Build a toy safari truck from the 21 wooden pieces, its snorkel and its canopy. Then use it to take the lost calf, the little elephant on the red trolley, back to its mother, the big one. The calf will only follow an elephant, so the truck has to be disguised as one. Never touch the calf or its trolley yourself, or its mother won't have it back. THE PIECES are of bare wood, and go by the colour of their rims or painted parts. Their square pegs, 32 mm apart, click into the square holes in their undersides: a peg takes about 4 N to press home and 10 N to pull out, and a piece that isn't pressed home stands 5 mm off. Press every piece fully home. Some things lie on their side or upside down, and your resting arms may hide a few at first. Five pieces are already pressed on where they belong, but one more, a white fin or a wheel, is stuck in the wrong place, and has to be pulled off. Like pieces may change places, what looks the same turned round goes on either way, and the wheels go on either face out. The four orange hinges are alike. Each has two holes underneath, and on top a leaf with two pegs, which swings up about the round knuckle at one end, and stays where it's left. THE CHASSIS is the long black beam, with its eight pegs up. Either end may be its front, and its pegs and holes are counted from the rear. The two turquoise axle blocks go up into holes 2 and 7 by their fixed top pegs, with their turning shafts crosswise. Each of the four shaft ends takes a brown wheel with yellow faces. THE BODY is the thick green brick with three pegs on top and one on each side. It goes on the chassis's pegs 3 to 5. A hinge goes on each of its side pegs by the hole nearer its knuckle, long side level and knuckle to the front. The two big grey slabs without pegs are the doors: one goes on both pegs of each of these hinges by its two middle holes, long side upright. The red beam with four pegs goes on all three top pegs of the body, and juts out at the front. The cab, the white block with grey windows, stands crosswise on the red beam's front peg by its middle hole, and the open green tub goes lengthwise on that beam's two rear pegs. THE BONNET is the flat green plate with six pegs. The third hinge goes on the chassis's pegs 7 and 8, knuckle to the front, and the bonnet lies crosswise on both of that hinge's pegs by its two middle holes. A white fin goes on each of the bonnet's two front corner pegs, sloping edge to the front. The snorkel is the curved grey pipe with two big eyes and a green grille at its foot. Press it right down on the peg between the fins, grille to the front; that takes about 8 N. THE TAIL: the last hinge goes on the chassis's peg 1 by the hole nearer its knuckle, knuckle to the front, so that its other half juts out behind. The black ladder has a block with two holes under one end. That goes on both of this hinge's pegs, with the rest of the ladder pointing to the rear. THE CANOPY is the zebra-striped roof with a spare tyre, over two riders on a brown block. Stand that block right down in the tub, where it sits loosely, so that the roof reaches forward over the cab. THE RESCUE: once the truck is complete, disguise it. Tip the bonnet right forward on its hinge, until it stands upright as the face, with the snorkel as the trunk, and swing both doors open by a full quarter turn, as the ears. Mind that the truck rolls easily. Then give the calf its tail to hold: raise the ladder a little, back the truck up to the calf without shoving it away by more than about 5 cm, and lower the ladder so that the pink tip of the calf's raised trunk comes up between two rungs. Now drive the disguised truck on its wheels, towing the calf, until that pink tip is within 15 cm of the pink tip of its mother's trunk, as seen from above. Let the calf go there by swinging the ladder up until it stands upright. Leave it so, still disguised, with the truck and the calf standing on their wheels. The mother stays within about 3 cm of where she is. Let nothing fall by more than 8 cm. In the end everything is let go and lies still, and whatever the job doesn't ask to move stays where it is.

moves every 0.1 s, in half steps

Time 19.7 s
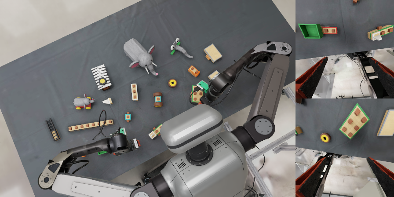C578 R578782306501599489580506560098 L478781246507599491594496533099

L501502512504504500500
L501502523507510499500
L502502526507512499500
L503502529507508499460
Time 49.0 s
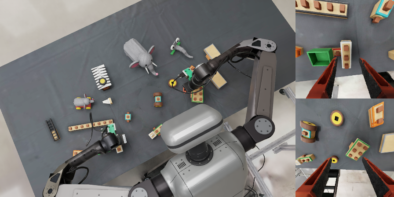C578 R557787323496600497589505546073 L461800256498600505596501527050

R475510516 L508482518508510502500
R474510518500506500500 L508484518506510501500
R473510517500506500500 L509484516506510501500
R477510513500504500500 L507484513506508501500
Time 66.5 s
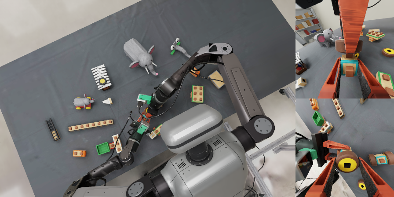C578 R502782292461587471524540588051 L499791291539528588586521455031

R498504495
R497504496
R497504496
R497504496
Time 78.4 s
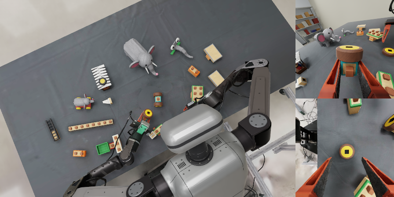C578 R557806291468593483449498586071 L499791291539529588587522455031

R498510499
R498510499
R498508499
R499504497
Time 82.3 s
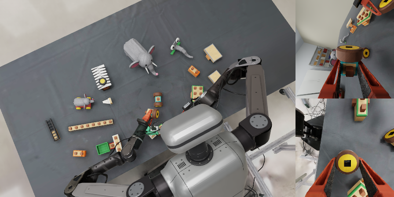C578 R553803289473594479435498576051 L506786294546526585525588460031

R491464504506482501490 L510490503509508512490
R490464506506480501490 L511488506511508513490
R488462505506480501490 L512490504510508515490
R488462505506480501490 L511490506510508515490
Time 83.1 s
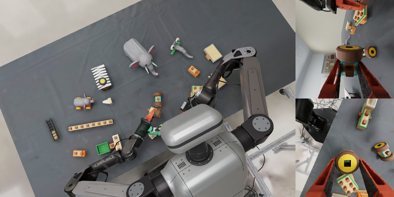C578 R551791289481596479417496556051 L509782295550523584501596473031

R485470508508482498490 L512490504509506512490
R486470509507482495490 L511490506511508513490
R484466509507480495490 L509490505512508516490
R484472509506482497490 L509492505511508513490
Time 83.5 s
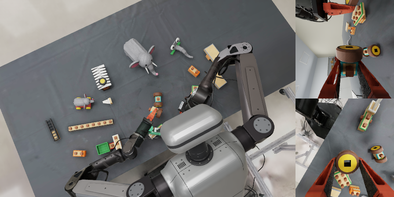C578 R549786290488597480410498544051 L511781296551522583490598480031

R482472508507486495490 L509492505509506512490
R485470508506486492490 L510492503511506513490
R480468507506484492490 L510492503511506513490
R479468509505484491490 L509492505511508513490
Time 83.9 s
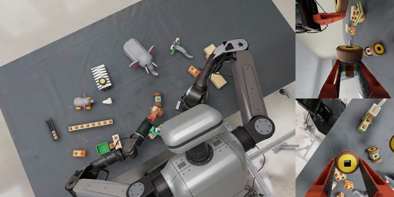C578 R547782291495598482406502535051 L512780296553521582480597488031

R486476506506490494490 L507492504507506508490
R485476508504494493490 L507494504507504508490
R486474506499494488490 L507494504508504511490
R479470509499496488490 L507494504508506511490
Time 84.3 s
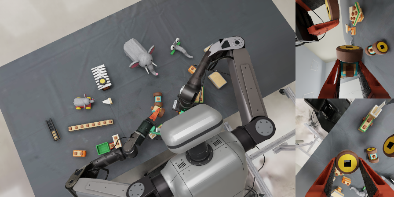C578 R545778292504598482405509531051 L513779297554521582473596494031

R479470509499496488490 L507492504510506510490
R480470507500494487490 L507492504510506510490
R486480506501496494490 L508496502506504506490
R484480505497500494490 L505494503507504508490
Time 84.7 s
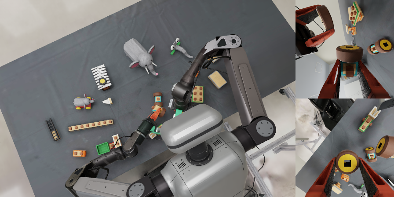C578 R542773293511598481405516527051 L514778297555519581466594500031

R484476505492504489490 L507494504509506512490
R479472509491508486490 L509492505511506513490
R478472507491506486490 L510492503511506513490
R484480505493504492490 L508494502509504509490
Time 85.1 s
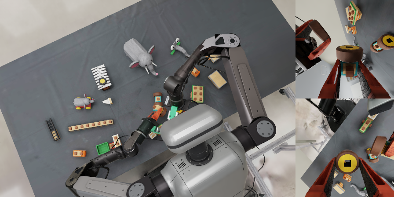C578 R538769294519595474408526530051 L515777298556519580458590508031

R484480505492506494490 L507494504510504510490
R483478507488508489490 L507492504513506514490
R477474508486512488490 L509492505514508517490
R481480506489510492490 L507492504511506513490
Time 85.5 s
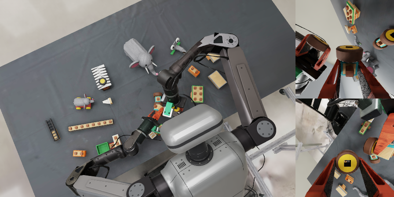C578 R536766295524591466412535532051 L516776298557518580450585516031

R483480507488508493490 L509492505511506513490
R481478506483510493490 L509492505512506516490
R477476508481514492490 L509492505514508517490
R483484507488510493490 L507494504509506512490
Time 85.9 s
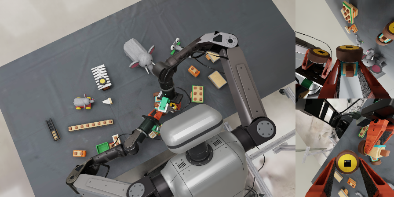C578 R531762297525585454416543534051 L518775299559518579442577526031

R481486506495506497490 L505496503509504509490
R480482503496504500490 L505494503510504510490
R477480506496506500490 L505496503509504512490
R473478508496506500490 L508494502509504512490
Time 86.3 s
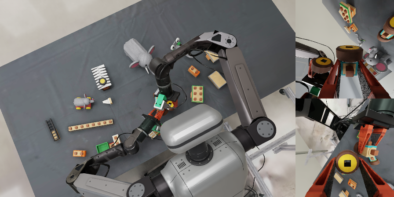C578 R528760298525583450418546535051 L518774299559517579436570533031

R474478506497506501490 L507494504510504510490
R476480507500506500490 L505496503509504509490
R473482508504506502490 L504494502508504511490
R470484509505504503490 L504494502509504512490
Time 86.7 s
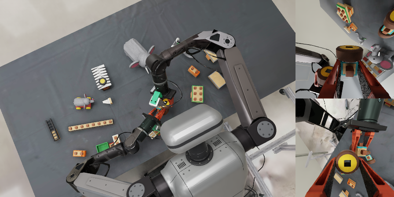C578 R523757299523583448419546538051 L519774299560517578433564537031

R471482507505504503490 L504494502509504509490
R471482507504504502490 L505496503509504509490
R476484507503504504490 L505496503507504508490
R477492506501506503490 L504496500507504508490
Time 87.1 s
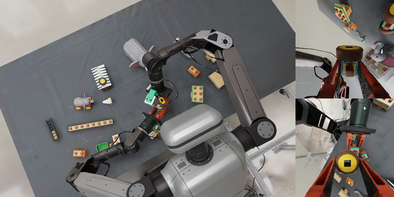C578 R518755301520584450420543541051 L519773299560517578429556543031

R477498506500506500490 L504496500507502508490
R478502504498508499490 L503496499507502508490
R478504502496506498490 L502498501505502507490
R481504501496506500490 L502500501503502506490
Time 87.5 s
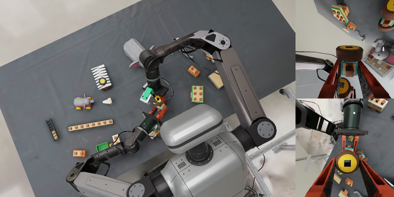C578 R513755302517584448422544545051 L519774300560518578426550546031

R484504500496506498490 L502498501503502506490
R492508498
R498510495496502498490 L502496501
R501512494 L502496501
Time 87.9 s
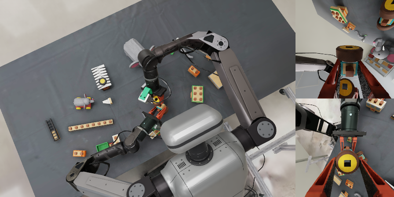C578 R512757302517583447423545545051 L519774300560518578425548546031

R502510496496502500490 L502496501
R502510496496502498490
R502508496
R501508498496502498490
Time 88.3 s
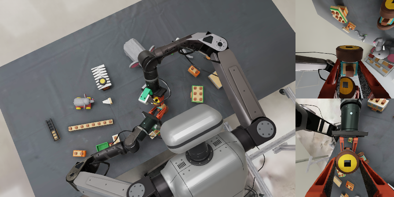C578 R513759302518582445423547544051 L519774300560518578425547547031

R500506500
R500506500
R501506498497502501490
R501504498
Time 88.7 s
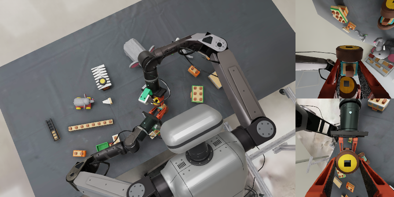C578 R513760301518581444424548544051 L519773300560518578425547547031

R501504498
R503504499
R503504499
R503504499
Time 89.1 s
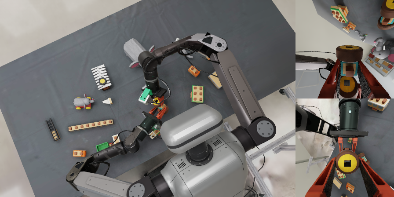C578 R513761301518581444424548544051 L519773300560518578425547547031

R503504499
R504504497
R504504497
R504504497
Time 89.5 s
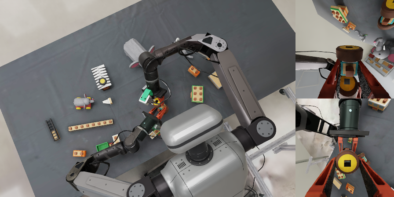C578 R513761301518581444424547544051 L519773300560518578425547547031

R503504499
hold
hold
hold
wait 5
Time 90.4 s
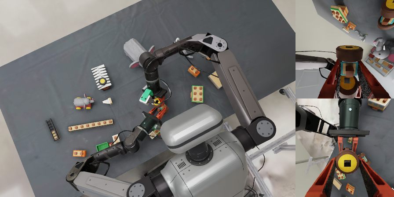C578 R513762301517581444424547544051 L519773300560518578425547547031

R500502500
R500504500
R502506501
R502506501
R502506501
R501504503
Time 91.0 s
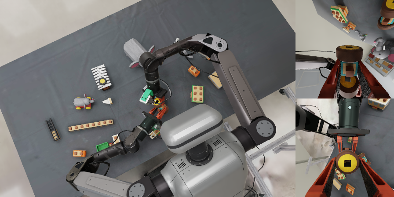C578 R514763301517581444424547544051 L519773300560518578425547547031

R502504501
R502506501
R503506499
R503506499
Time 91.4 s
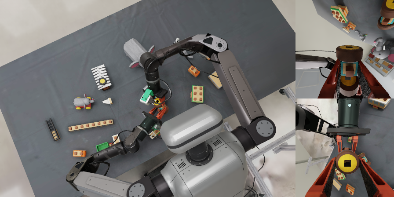C578 R514764301517581444424547544051 L519773300560518578425547547031

R503504499
hold
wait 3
R500502500
R502504501500502500490
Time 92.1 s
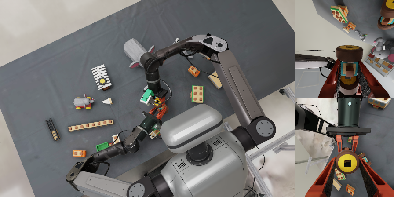C578 R514764301517581443424547544051 L519773300560518578425547547031

R502504501
R503504499
R503504499
R501504498
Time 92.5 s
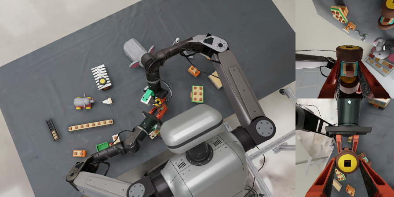C578 R515765301517581443424547545051 L519773300560518578425547547031

R501504498
R501504498
R503504499
hold
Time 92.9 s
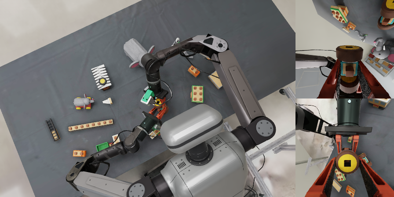C578 R515766301517581443424547545051 L519773300560518578425547547031

hold
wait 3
R503504499
R504508497
R505514496498498499490
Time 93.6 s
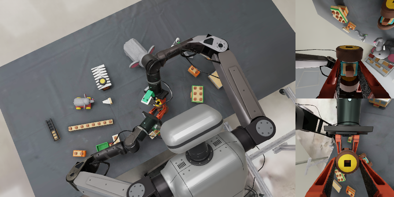C578 R515767300517581443424547545051 L520773300560518578426548547031

R505516496
R505516496496498498490
R505518496
R507518495495498497490
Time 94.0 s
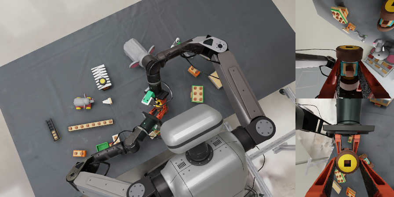C578 R515768300517580442424548544051 L520774300560519577426549546031

R506518494 L499496502
R506518494 L499496502
R508520493497496496490 L499494502
R507518495 L502494501
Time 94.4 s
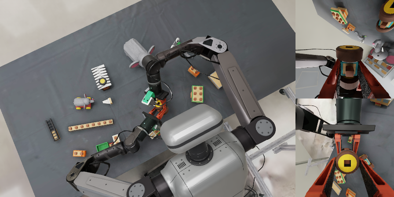C578 R516769300517579441425549544051 L519775300560520577426549545031

R506516494 L502492501
R507514495 L501490503
R505502498501498498490 L502490501
R503492504504500500490 L502490501
R500486504506502501490 L502490501
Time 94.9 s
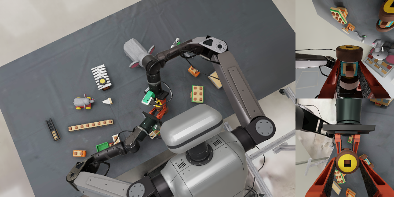C578 R515769300517579442425549544051 L519775300560519578425549545031

R499490502 L502492501
R500494500
hold
hold
hold
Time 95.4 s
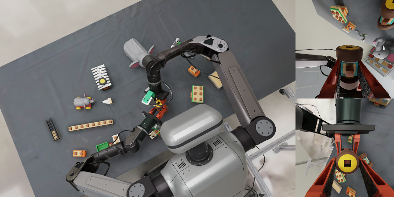C578 R516768300516581443425547545051 L519773300560518578425547546031

R500500500500498500516 L498502499491498488490
R500500500500498500516 L498502499482496479490
R499490506500500500511 L495506497477496479490
R495480513 L490510497475496480490
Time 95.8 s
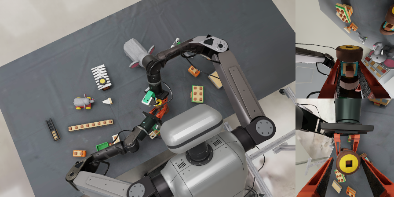C578 R516768300517580443425548545065 L520773300561519577432561540031

R494478515 L490510497478496481490
R492474519 L489510499483494486490
R493470517 L488512496482494488490
R492468519502500501500 L488512496482494488490
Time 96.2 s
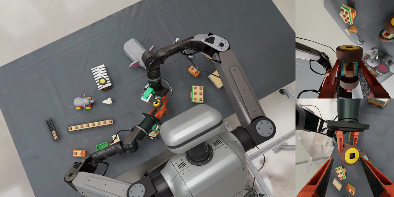C578 R515764303517580443425548545065 L519773299562521576438572531031

R492470519504498502500 L488512498483496489490
R493478512 L489512499489496492490
R495476504505496503500 L487512500487496491490
R498470499509494505500 L486514497482494488490
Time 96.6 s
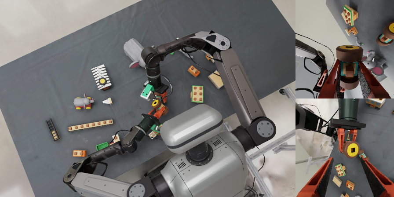C578 R515760306516582445424546546065 L517774299562522575443579523031

R499464497511492506500 L483514498478494486490
R497468496509492505500 L485514499483494489490
R496482498505496503500 L481514497478492486490
R497492496 L478518495470490479490
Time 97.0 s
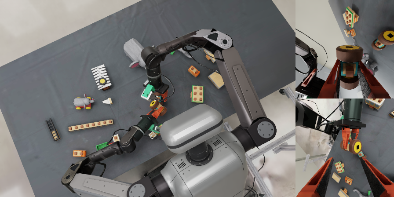C578 R514756306516585450421542546065 L515775299561526575451587510031

R499496497 L472518494467490478490
R499496497 L472518492467490478490
R498496499 L469520495466486479490
R498496499 L469522495465486481490
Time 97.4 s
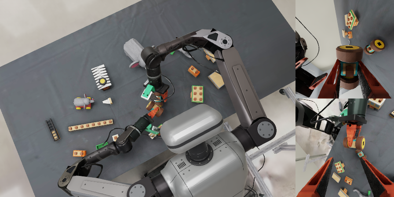C578 R515756306516585450421542546065 L511777297561531572465593490031

R498496499 L468522492465484481490
R496496498 L465520493465482481490
R496496498 L466520491466482484490
R499496497 L467520494466480486490
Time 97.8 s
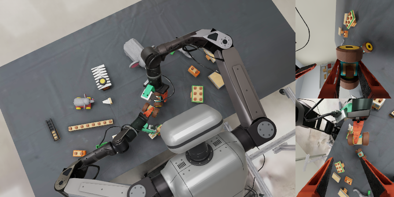C578 R514755306516585450421541546065 L505780296558541570481591462031

L468522492466478486490
L469520490466478486490
L467520489466476486490
L468520492467474489490
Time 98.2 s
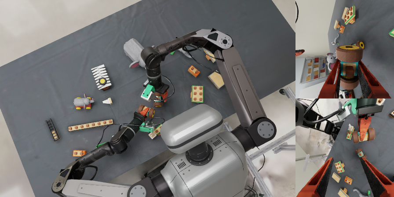C578 R514755306516585450421541546065 L500783295552551569497581442031

L469522490469472490490
L472520489471472491490
L472520489471470491490
L472520492472470492490
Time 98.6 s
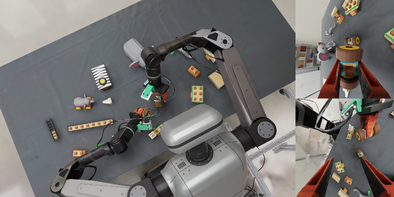C578 R514755306516585450421541545065 L494786294542561567516568428031

L475520491473470490490
L476520489473470490490
L475518491475470491490
L475518491475468491490
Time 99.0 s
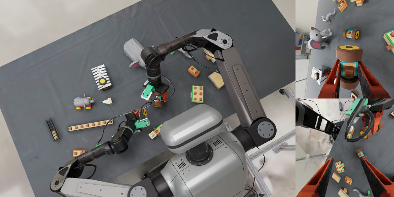C578 R514755305516585450421541545065 L490788293533569565534555424031

L478520490475468491490
L478520490475468491490
L478520490477468492490
L475520491477468492490
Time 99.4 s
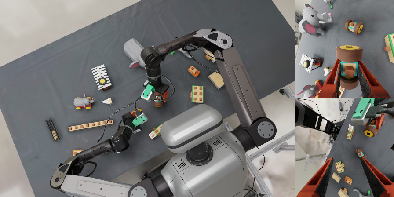C578 R514755305516585450421541545065 L485791291523577560555541427031

L475522491477466492490
L474522493477466492490
L475524491478466490490
L472522492478466490490
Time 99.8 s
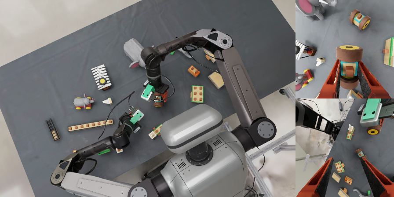C578 R514755305516585450421541545065 L482794290517583553573526436031

L471524491479464493490
L472524492479464493490
L478524490477466492490
L474524493479464493490
